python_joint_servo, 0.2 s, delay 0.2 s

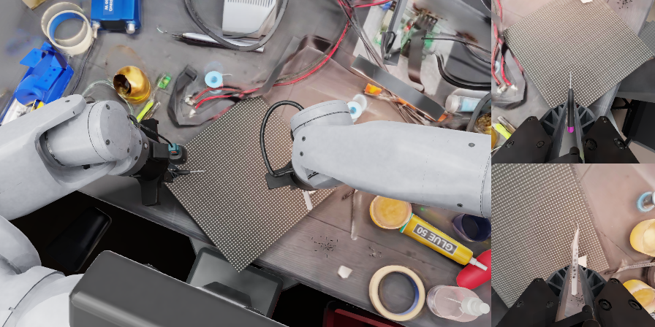R joints -1 -65 -39 -108 139 31 -46, 285 -52 61, 0 0 -100, 62 -79 0, 11. L joints 117 -38 -77 -129 10 54 -49, 210 170 59, 13 -28 -95, -90 -44 1, 10. Camera 106 -15 874, 20 8 -98, 38 -93 0
right.servo_j([-0.021, -1.133, -0.678, -1.892, 2.418, 0.533, -0.809])
right.gripper.move(0.011)
left.servo_j([2.040, -0.664, -1.340, -2.254, 0.180, 0.941, -0.854])
left.gripper.move(0.010)

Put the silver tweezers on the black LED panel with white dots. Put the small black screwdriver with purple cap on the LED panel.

right.servo_j([-0.082, -1.225, -0.660, -1.820, 2.436, 0.503, -0.826])
right.gripper.move(0.000)
left.servo_j([1.903, -0.733, -1.199, -2.195, 0.234, 0.982, -0.856])
left.gripper.move(0.000)
